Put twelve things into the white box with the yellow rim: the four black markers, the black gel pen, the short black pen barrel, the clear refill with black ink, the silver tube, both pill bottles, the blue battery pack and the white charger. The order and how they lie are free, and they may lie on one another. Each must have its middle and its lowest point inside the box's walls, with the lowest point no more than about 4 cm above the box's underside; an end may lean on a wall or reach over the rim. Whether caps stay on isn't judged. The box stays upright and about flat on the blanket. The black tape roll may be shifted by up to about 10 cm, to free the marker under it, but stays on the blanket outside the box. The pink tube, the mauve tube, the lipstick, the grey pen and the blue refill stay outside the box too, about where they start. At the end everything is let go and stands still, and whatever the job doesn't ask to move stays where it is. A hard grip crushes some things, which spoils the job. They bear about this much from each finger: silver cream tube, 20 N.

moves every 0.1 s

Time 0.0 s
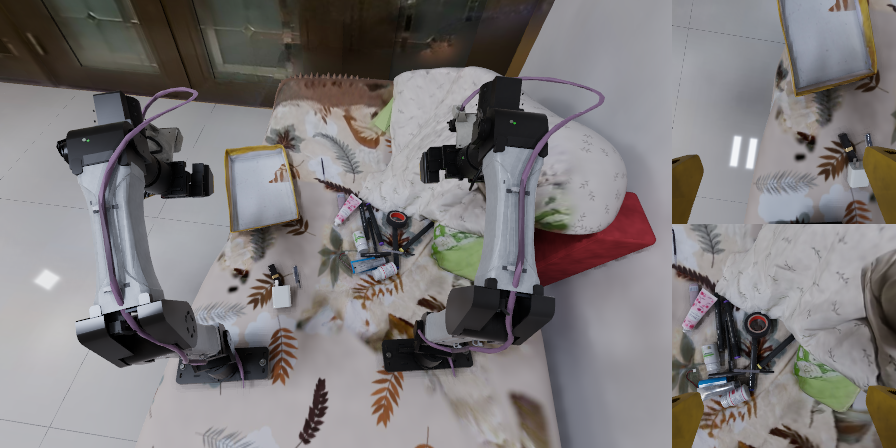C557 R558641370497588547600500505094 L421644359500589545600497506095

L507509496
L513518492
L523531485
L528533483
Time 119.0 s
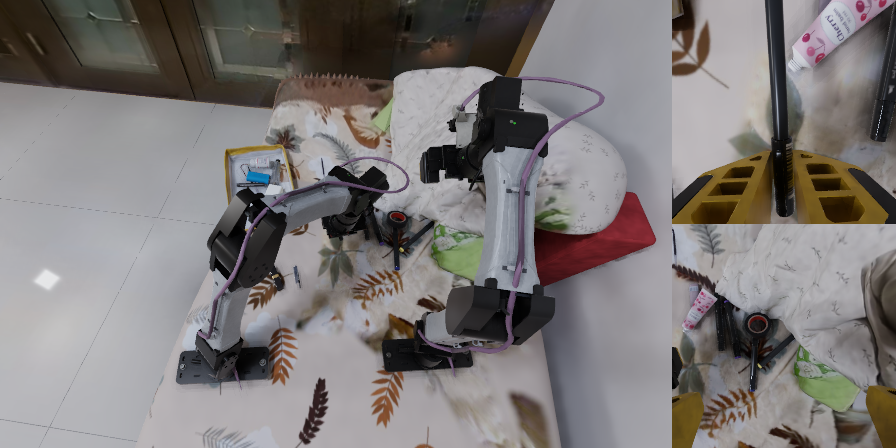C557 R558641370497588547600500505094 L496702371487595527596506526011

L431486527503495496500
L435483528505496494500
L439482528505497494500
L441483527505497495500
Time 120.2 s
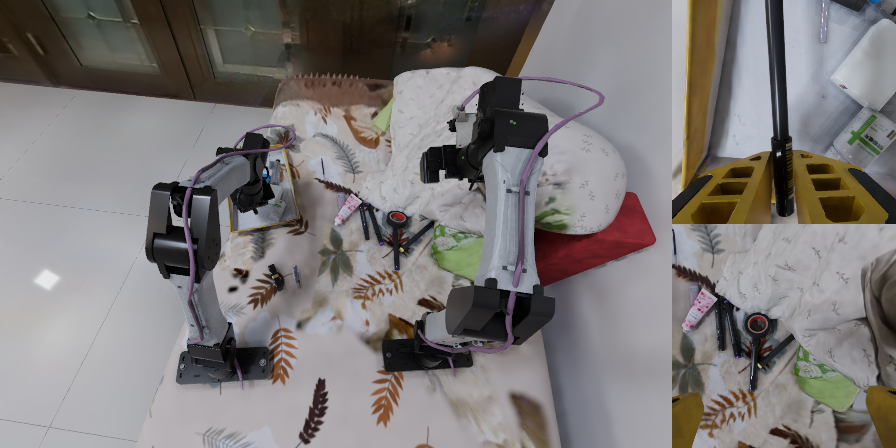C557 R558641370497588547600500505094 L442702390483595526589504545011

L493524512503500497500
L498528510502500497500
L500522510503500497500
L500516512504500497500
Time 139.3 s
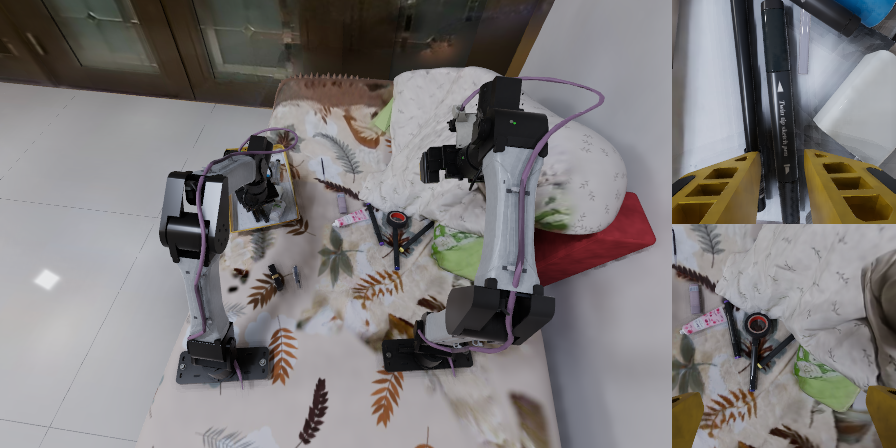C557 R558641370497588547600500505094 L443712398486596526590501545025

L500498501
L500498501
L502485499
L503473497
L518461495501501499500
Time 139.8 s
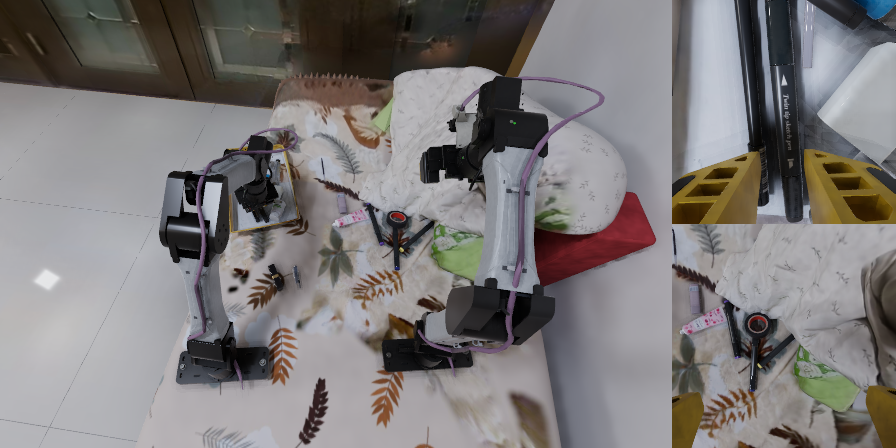C557 R558641370497588547600500505094 L443711397486596524590502545025

L533449495504503497500
L557453493505505496500
L575464491505506495500
L583478489504506494500
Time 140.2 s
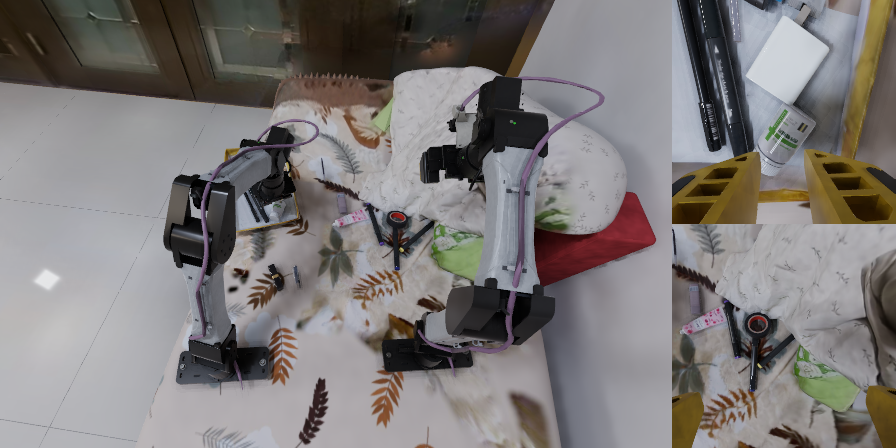C557 R558641370497588547600500505094 L456702396490595528592499539025

L582487488503504494500
L579490490503502493500
L579492493503502493500
L580497493501502493500
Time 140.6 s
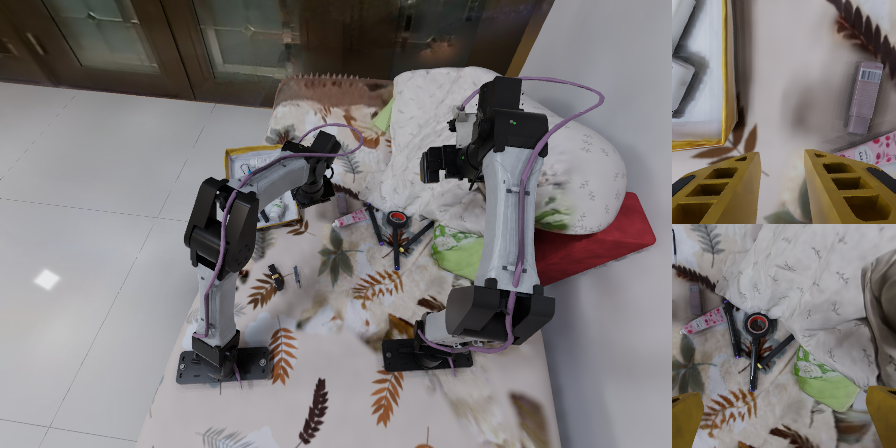C557 R558641370497588547600500505094 L483698392498595533595492530025

L580501491500503494500
L577501490500502494500
L573501489500502495500
L563505490499502495500
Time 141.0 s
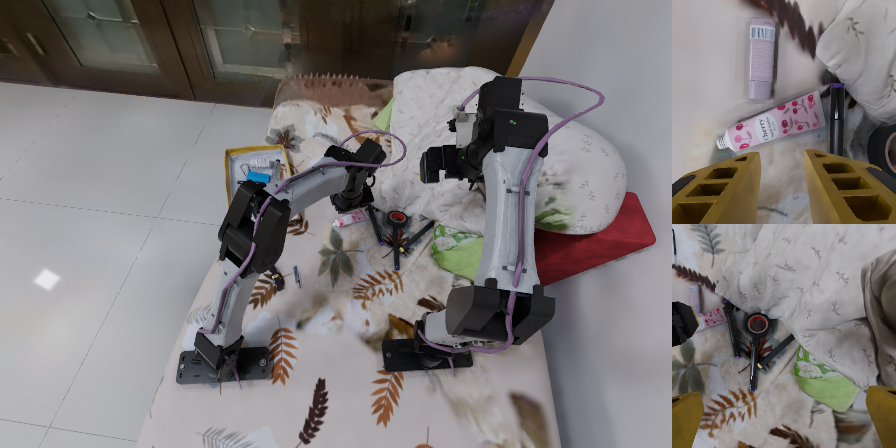C557 R558641370497588547600500505094 L509699389506594534596486523025

L555510491499501496500
L541517492499500497500
L533522493498500498500
L521516495
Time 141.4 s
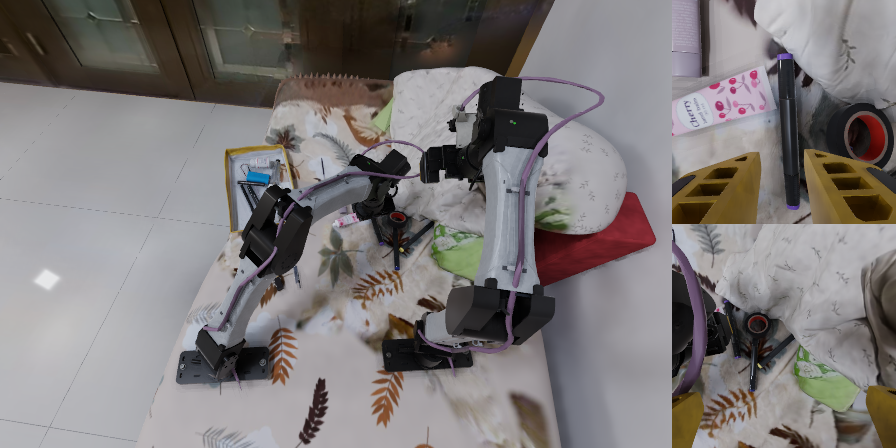C557 R558641370497588547600500505094 L524705386509594533597484520025

L515506499
L510498501501499497500
L509494502501499497500
L508495501501499497500
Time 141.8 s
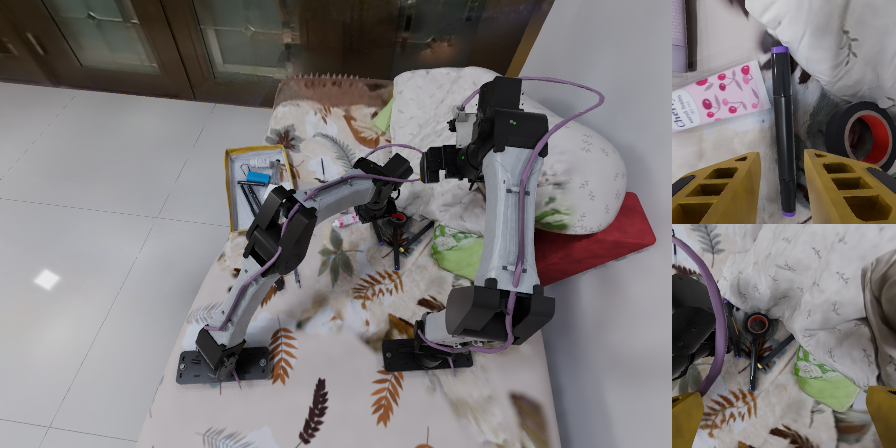C557 R558641370497588547600500505094 L525706386509594533597484520025

L508496500
L508496500
L507497500
L507497500
L507497499
L507496499
L507496499
L507497499
L507497499
L507497499
L507497499
L507497499
L507497499
L506497499
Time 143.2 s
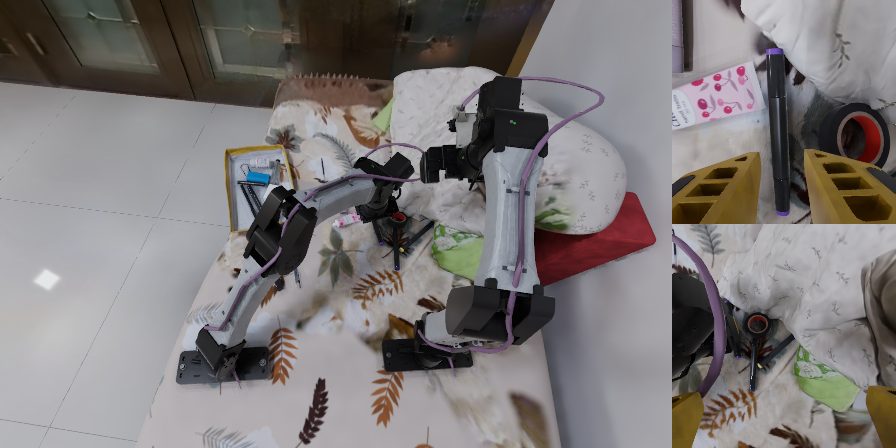C557 R558641370497588547600500505094 L526705386510594533596482521025

L504498499
L502500499
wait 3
L494500500499513502500
L486500499498526504500
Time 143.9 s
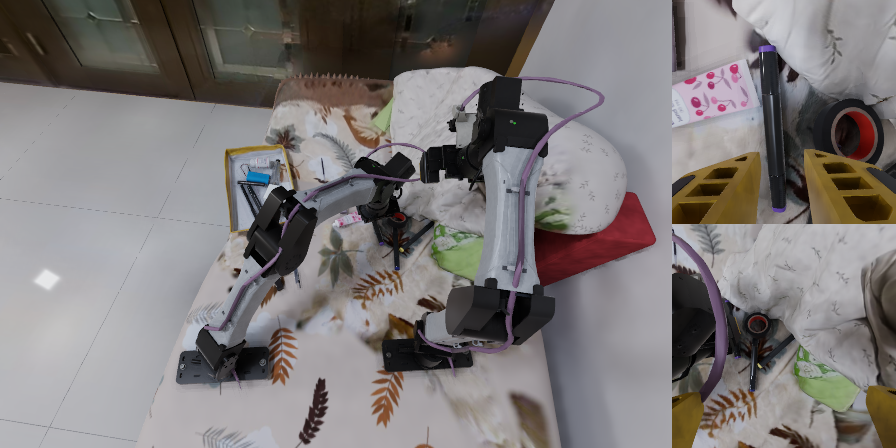C557 R558641370497588547600500505094 L527705386511594533596482520025

L478501499498536505507
L470498499498541506507
L470489501500544505509
L475481502502547503506
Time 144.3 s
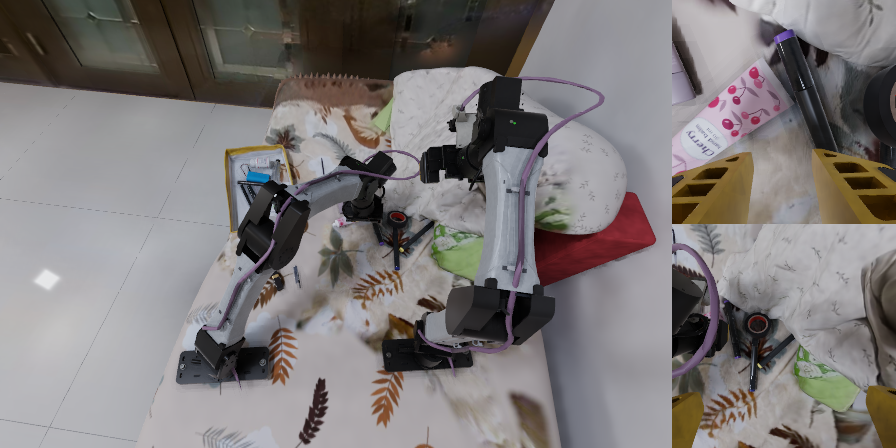C557 R558641370497588547600500505094 L518710386515596522598489482036

L478480498503549503509
L477484495503549504506
L474487493503549505500
L472489493503548506500
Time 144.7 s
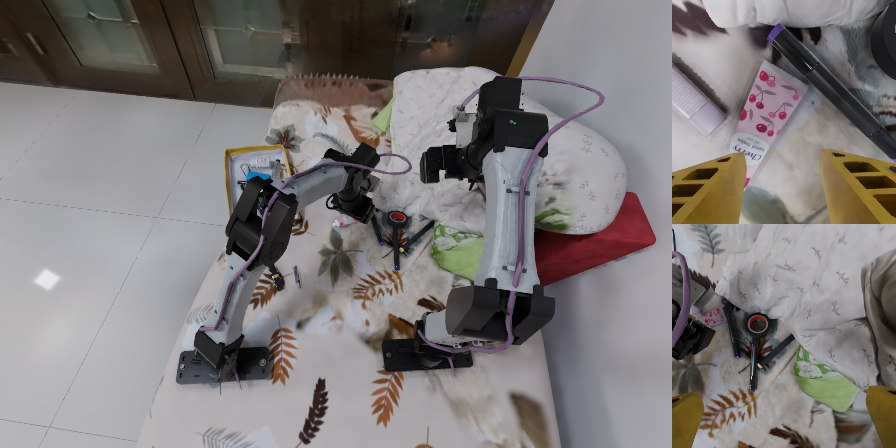C557 R558641370497588547600500505094 L511708387519597516581494442043

L471489493503548506500
L471488493504549505500
L479488492503536503500
L487487491502524501500
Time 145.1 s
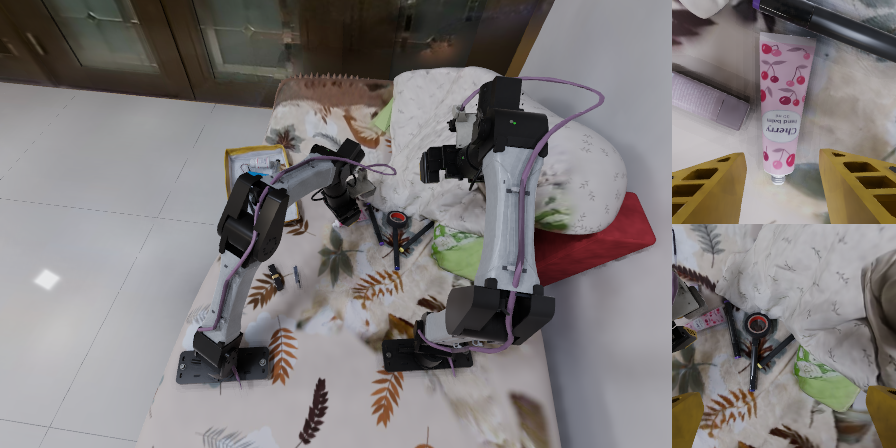C557 R558641370497588547600500505094 L504708387519598511553499415043

L494487492501513499500
L496488492500508499500
L497488492500505498500
L497488493500503498500
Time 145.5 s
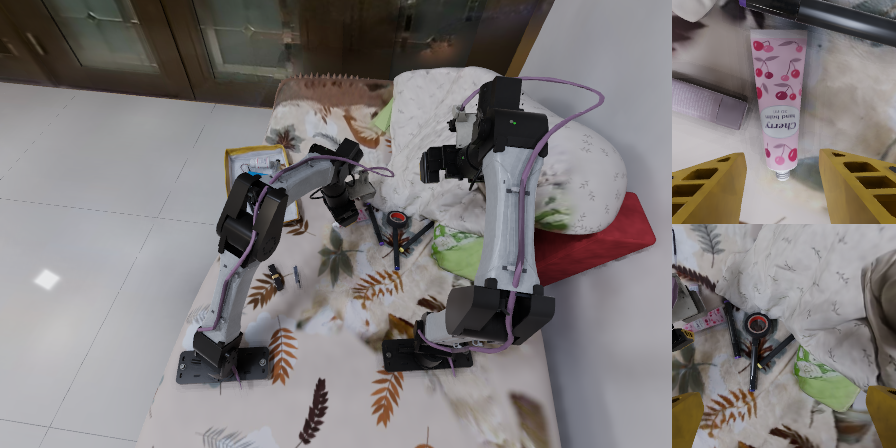C557 R558641370497588547600500505094 L504708387519598510547499412043

L497487493
L497487494
L497487494
L497487494
L497487493
L497487494
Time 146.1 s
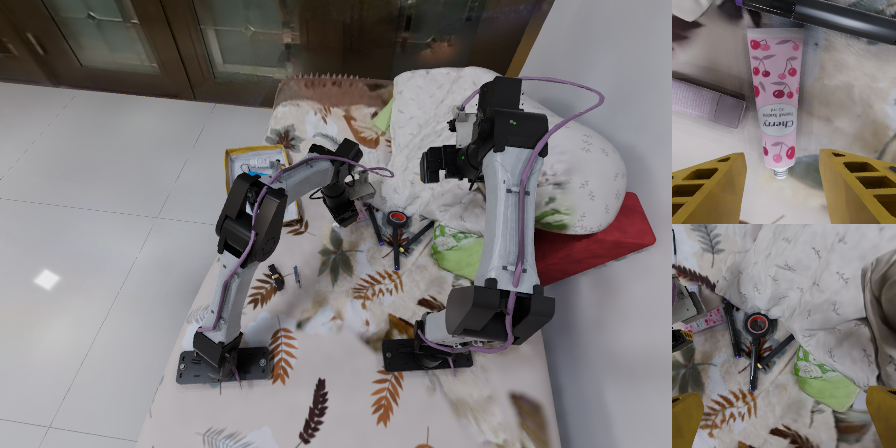C557 R558641370497588547600500505094 L503708386520598510546499411043

L497489495
L498492496
L497494496
L497494496
L497494496
L497494496
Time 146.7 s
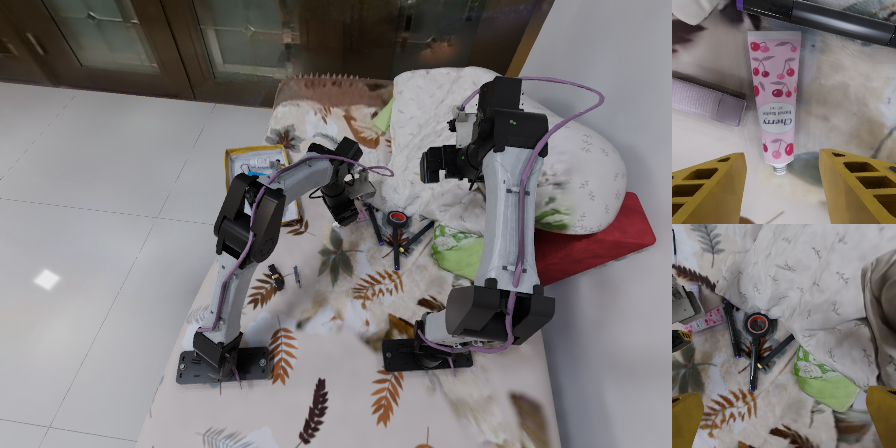C557 R558641370497588547600500505094 L503707386520597510546499411043

L497494496
L497495497
L498496498
L498498500
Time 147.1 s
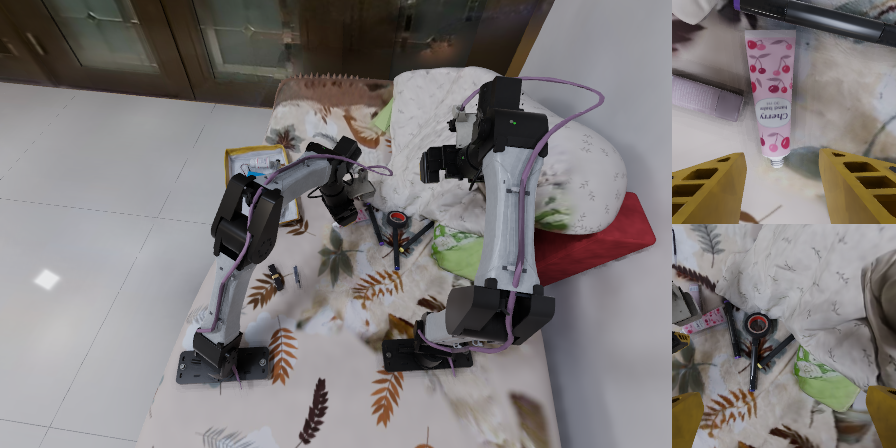C557 R558641370497588547600500505094 L503705385521597510545499411043

hold
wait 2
L497508502
L495516505
L496522505
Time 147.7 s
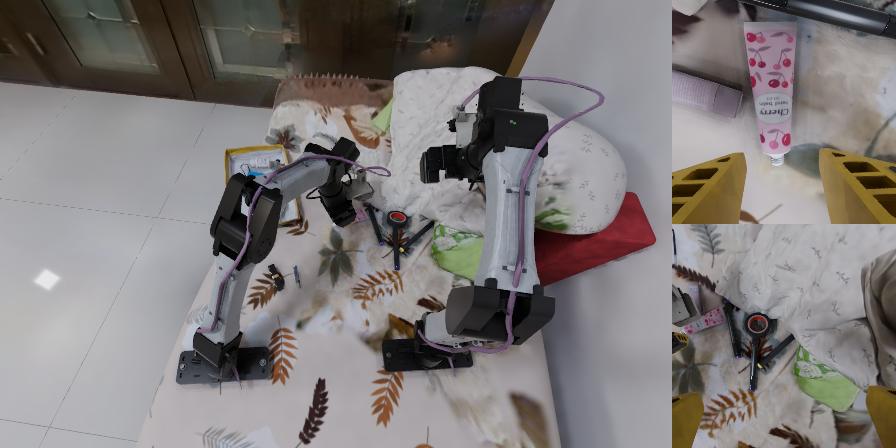C557 R558641370497588547600500505094 L502707385521597509545498411043

L498525506
L502526505501501500500
L503527504
L504527504
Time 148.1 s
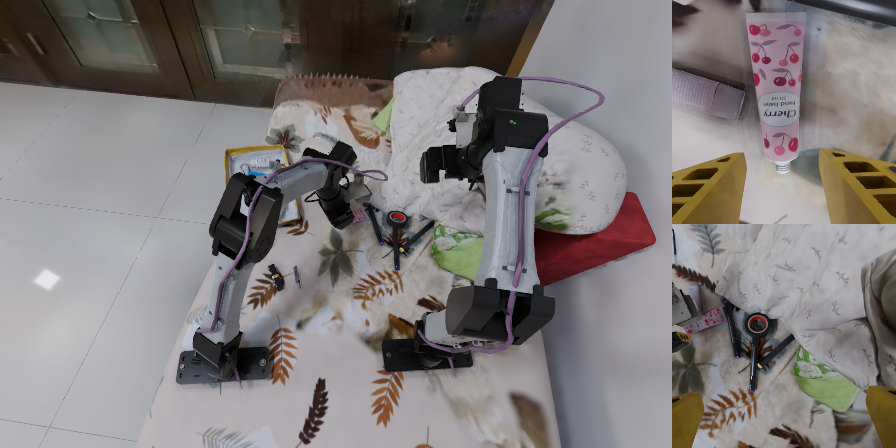C557 R558641370497588547600500505094 L501710386522597510545499411043

L503528503
L503527502
L502527501
L502525500
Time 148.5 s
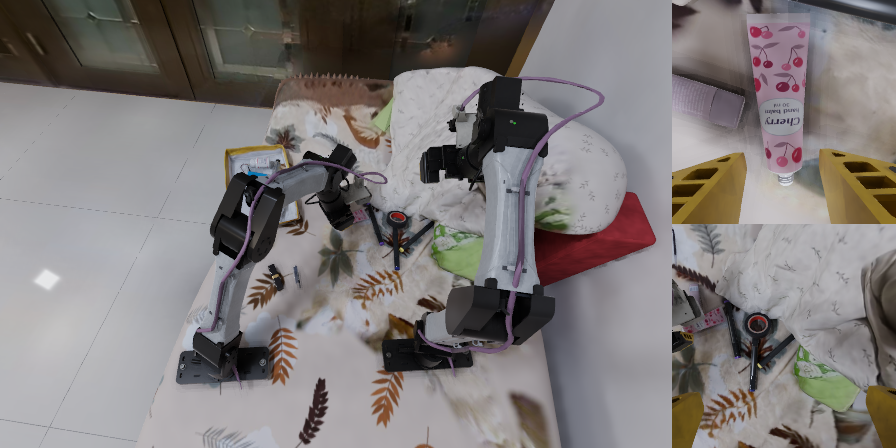C557 R558641370497588547600500505094 L502712387523597512545500411043

L502522500
L502521500497501502500
L501520499497501502500
L501520499497501502500
